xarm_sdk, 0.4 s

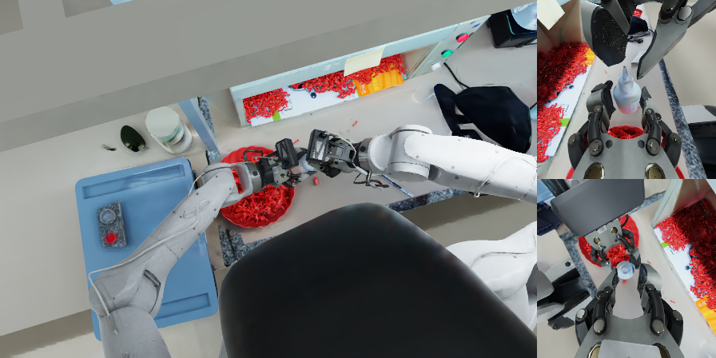R 338 -168 223, 41 58 -70, 82 -57 0, 34. L 337 -162 165, -9 -96 -26, -100 9 0, 44. Camera 192 16 1040, 17 -7 -98, -39 -92 0
right.set_servo_cartesian([337.9, -167.5, 223.5, 179.6, -45.3, 55.3])
right.set_gripper_position(243)
left.set_servo_cartesian([336.5, -161.7, 164.9, 179.8, -75.1, -95.0])
left.set_gripper_position(310)

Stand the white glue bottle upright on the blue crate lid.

right.set_servo_cartesian([320.2, -196.4, 222.8, 181.1, -43.4, 54.7])
right.set_gripper_position(244)
left.set_servo_cartesian([325.5, -93.6, 167.5, 179.8, -75.0, -93.2])
left.set_gripper_position(0)
